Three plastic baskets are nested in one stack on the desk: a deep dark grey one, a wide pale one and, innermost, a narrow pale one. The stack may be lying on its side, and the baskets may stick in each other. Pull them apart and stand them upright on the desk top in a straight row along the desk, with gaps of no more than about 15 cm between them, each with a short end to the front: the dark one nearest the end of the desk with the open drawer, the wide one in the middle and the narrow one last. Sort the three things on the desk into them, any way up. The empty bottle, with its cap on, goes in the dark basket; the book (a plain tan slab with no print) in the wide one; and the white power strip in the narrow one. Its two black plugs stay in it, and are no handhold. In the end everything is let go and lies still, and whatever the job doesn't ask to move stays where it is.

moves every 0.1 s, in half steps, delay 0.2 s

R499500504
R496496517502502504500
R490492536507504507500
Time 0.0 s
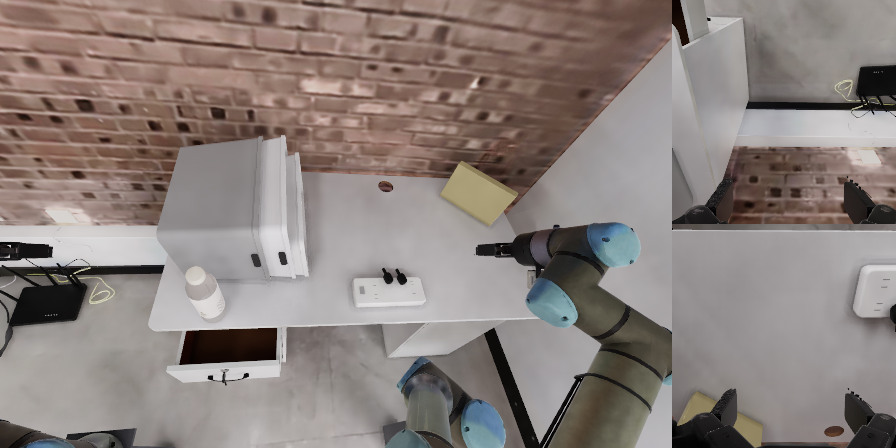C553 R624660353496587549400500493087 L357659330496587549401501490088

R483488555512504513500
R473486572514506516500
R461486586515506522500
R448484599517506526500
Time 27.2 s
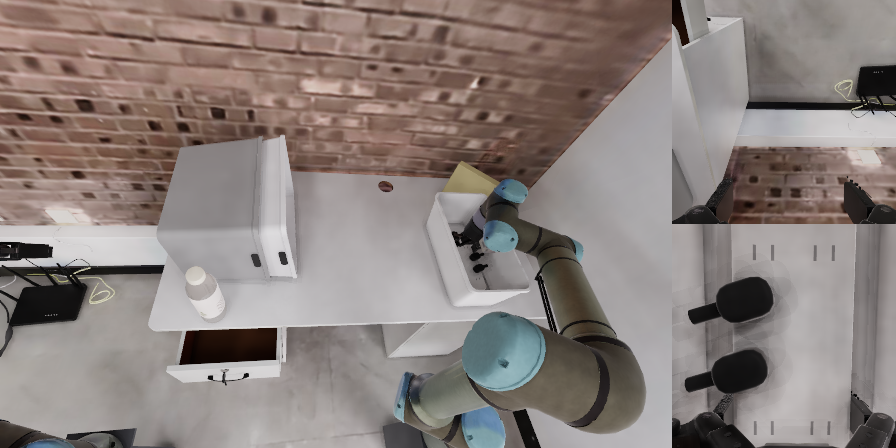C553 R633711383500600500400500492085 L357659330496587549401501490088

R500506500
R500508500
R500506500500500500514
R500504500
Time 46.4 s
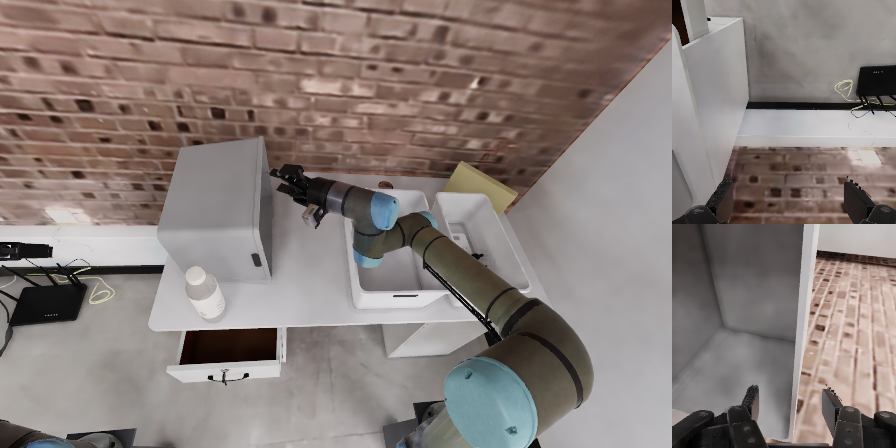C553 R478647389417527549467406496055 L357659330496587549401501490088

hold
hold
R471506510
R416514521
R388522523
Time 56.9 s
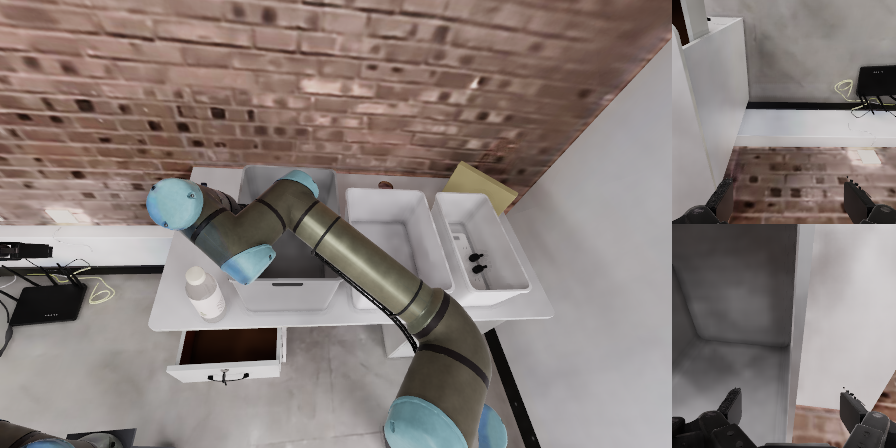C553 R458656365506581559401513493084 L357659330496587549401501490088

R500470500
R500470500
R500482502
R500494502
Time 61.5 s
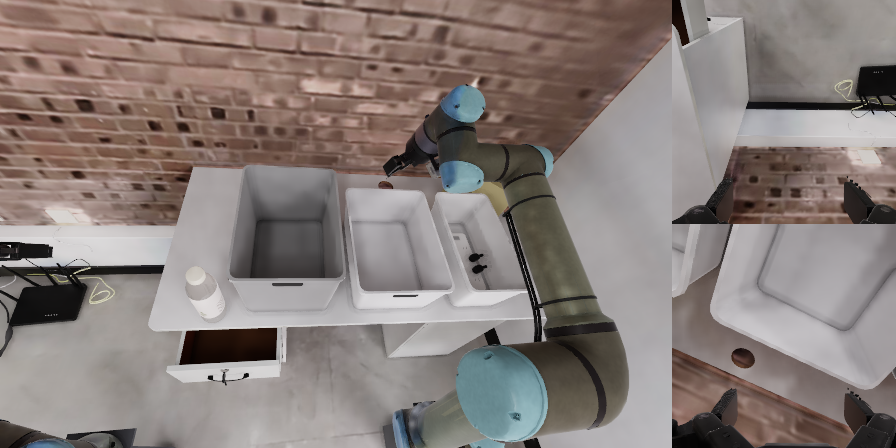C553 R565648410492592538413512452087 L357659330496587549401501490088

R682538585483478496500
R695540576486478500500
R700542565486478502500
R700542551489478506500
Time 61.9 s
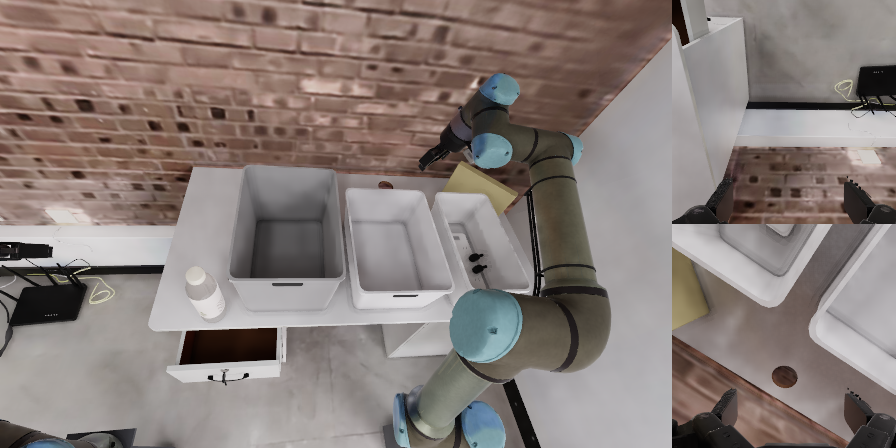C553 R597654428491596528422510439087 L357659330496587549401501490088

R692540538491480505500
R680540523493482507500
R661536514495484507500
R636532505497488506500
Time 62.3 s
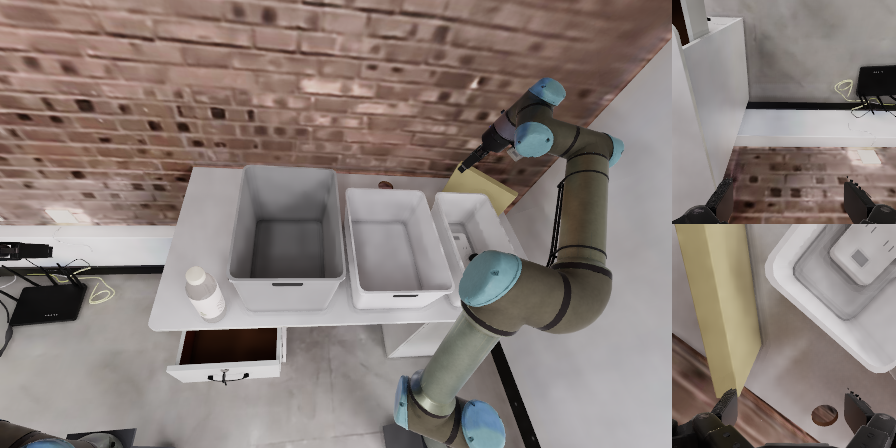C553 R632660436486597520430504429087 L357659330496587549401501490088

R603526501499492506500
R563518500499494504500
R528510500
R508506501
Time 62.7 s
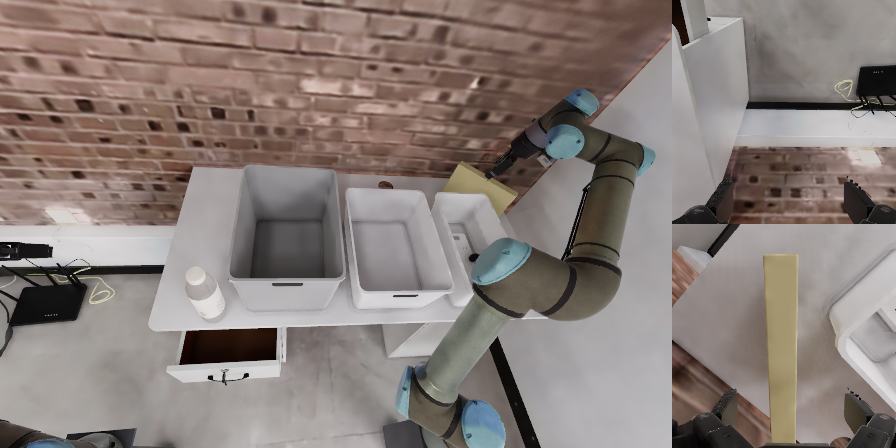C553 R654665437481597517435501424087 L357659330496587549401501490088

R504506499
R502504502
R502504502
hold
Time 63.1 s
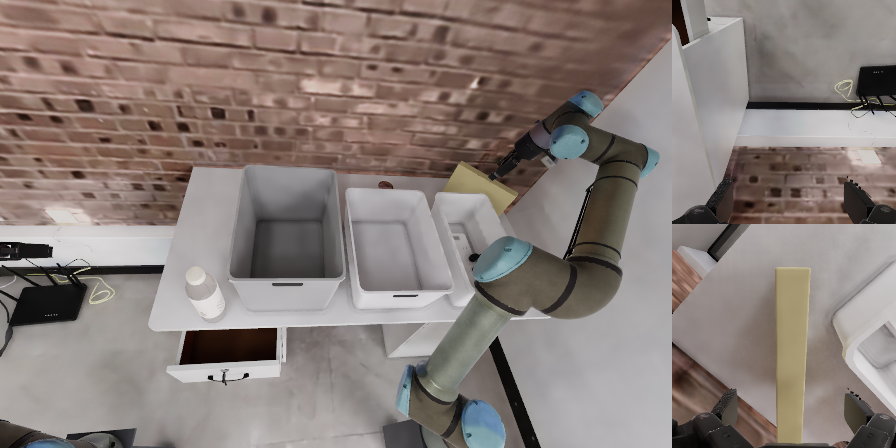C553 R657666437480597516436500423087 L357659330496587549401501490088

R502504500
hold
hold
hold
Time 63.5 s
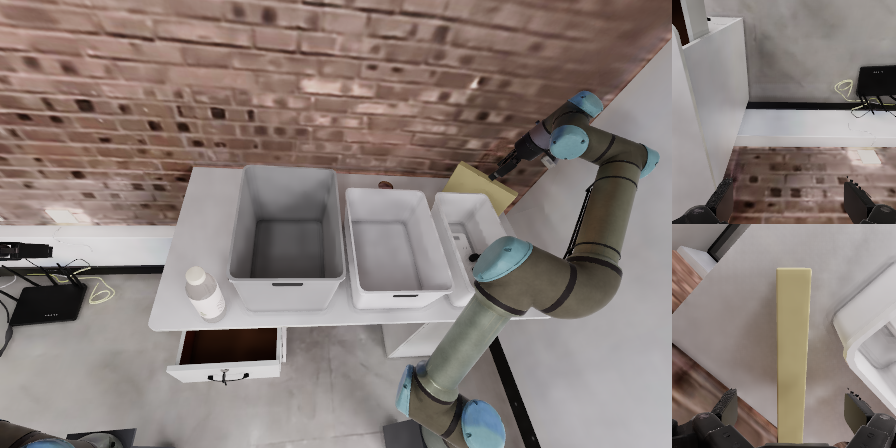C553 R657666437480597516436500423087 L357659330496587549401501490088

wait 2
R496526502
R489574506
R482594504
R486556502
R494514499
R498494500
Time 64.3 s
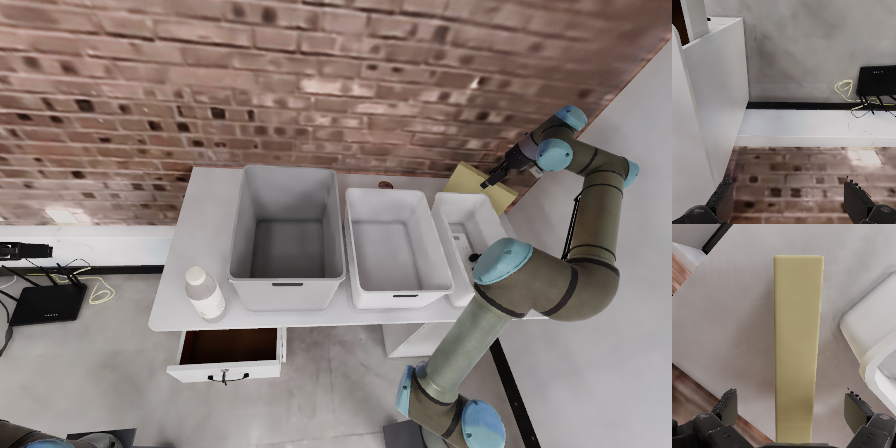C553 R656678438480597516436499423087 L357659330496587549401501490088

hold
R500494500
hold
hold
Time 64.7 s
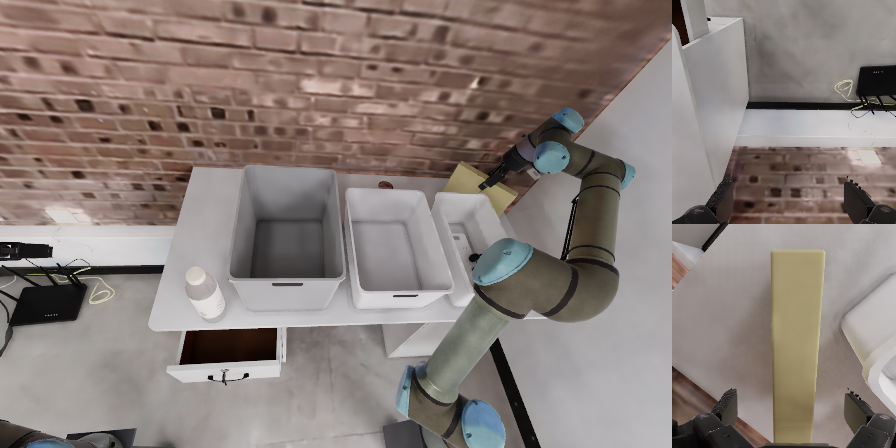C553 R656679438480597516436499423087 L357659330496587549401501490088

R500498500502498500460
R500498500502498500460
R500500500500498500460
R500500500500500500460
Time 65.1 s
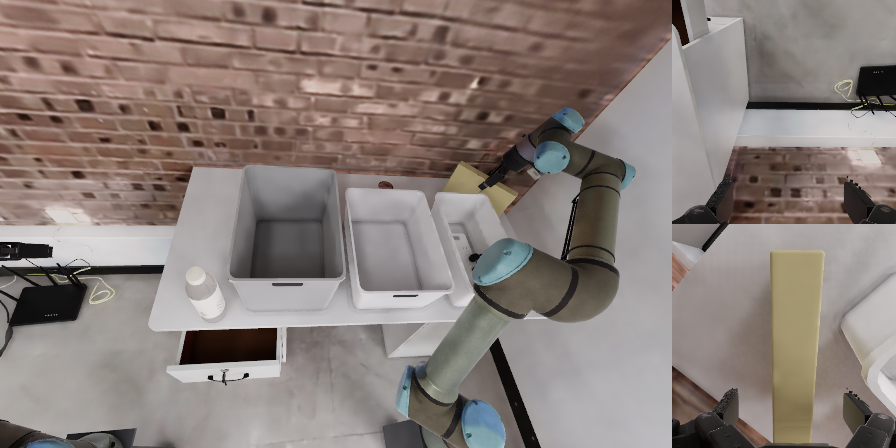C553 R655679438480597516437500423077 L357659330496587549401501490088

R500502500500500500460
R500504500500500500460
R500498500500500500471
R500498500500500500470
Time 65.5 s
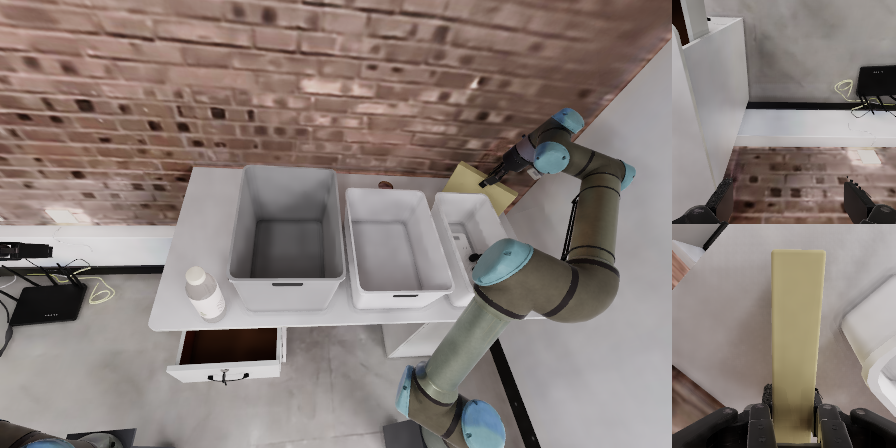C553 R655679438480597516437500422029 L357659330496587549401501490088

R500500502500500500470
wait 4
R500488500
R500476500
R500466500
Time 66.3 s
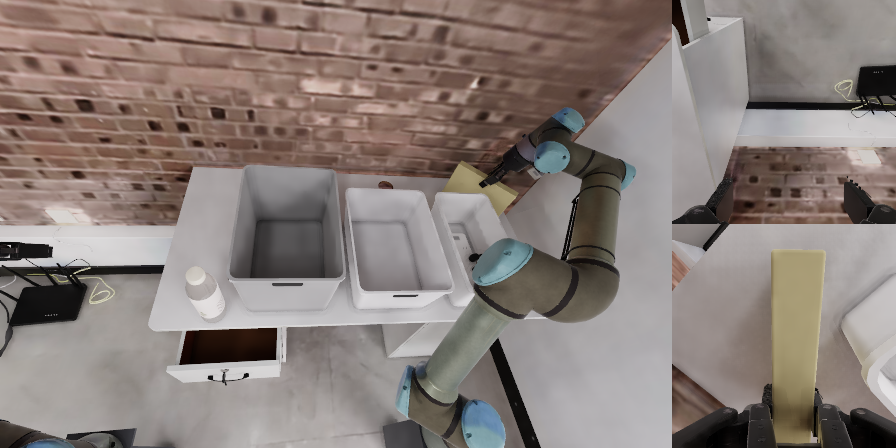C553 R655678438480597516437500422029 L357659330496587549401501490088

R500468500
R500480500
R500492500
hold
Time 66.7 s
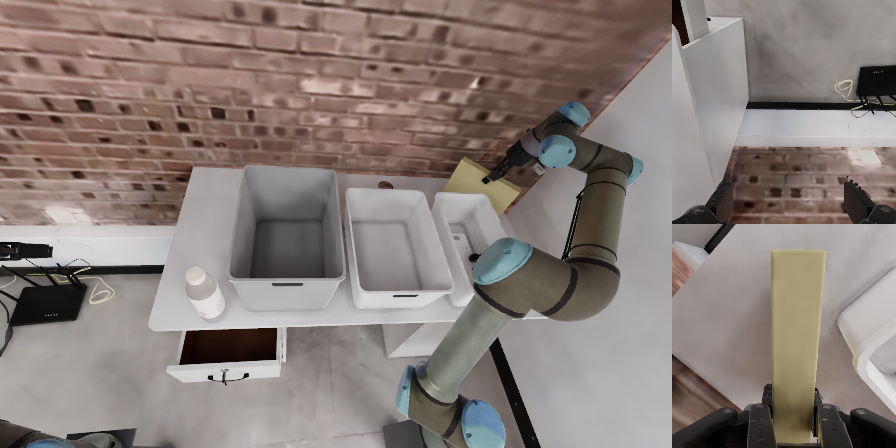C553 R655673438480597516437500422029 L357659330496587549401501490088

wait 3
R509476489500508500490
R527418458500526498490
R548346415499548496490
R553302380501562494490
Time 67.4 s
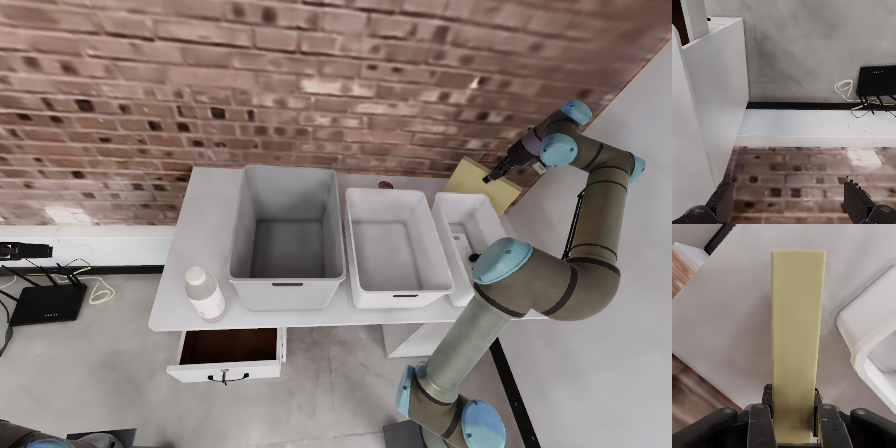C553 R656671437480597516435499424029 L357659330496587549401501490088

R544312375503560494490
R526366404503544496490
R512434452502520498490
R502482486
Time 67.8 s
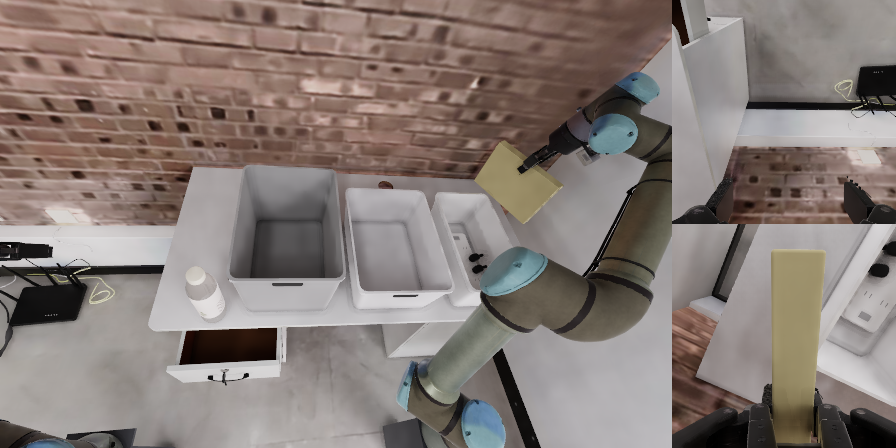C553 R664643420489597521415502448029 L357659330496587549401501490088

R502496498
hold
hold
hold
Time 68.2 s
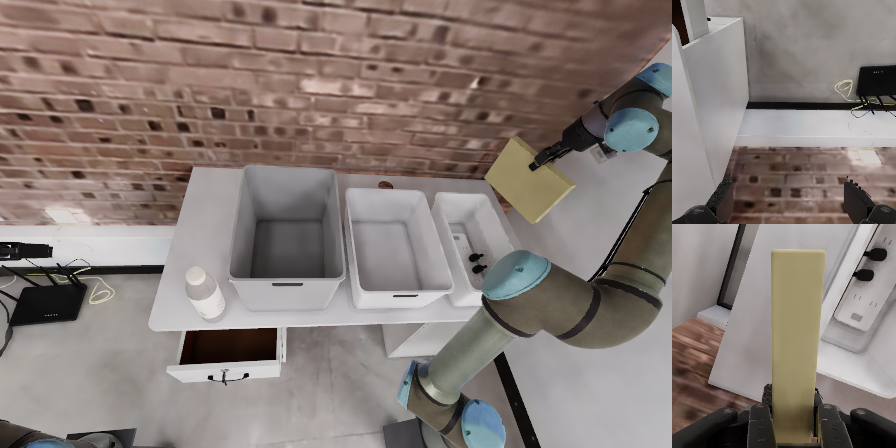C553 R665635414492597523411503455029 L357659330496587549401501490088

hold
R486498498
R442494491500504500490
R380486479498508500490
R323478460498512500490
R291476440500514500490
R273482416502516500490
R275488394502518500490
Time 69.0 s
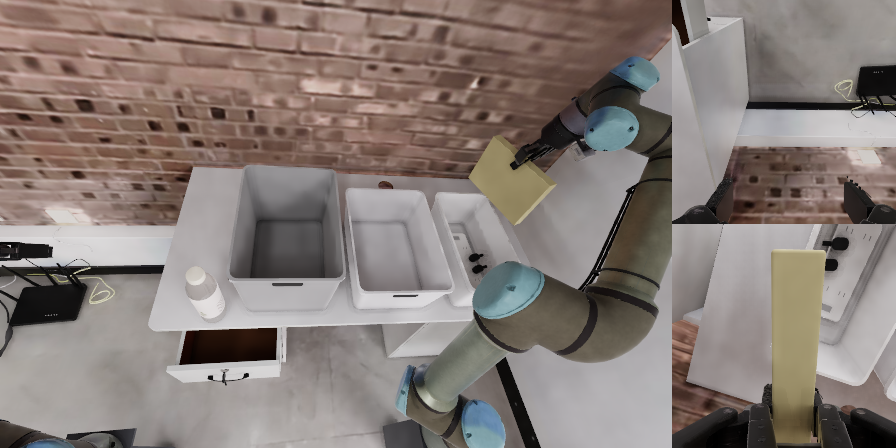C553 R649634411492597522409502459029 L357659330496587549401501490088

R289498378502518502490
R316504374502516502490
R349510380504514501490
R391510403504512501490
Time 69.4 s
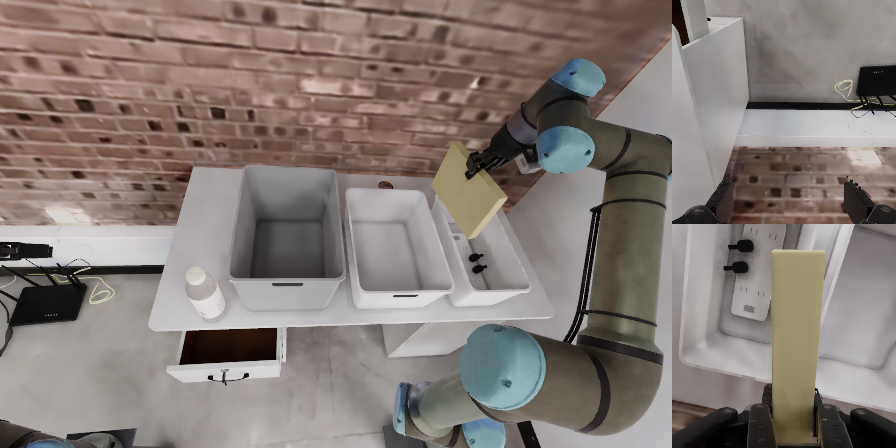C553 R605632391494597523405502470029 L357659330496587549401501490088

R435508436502508502490
R472502471
R493500491
hold
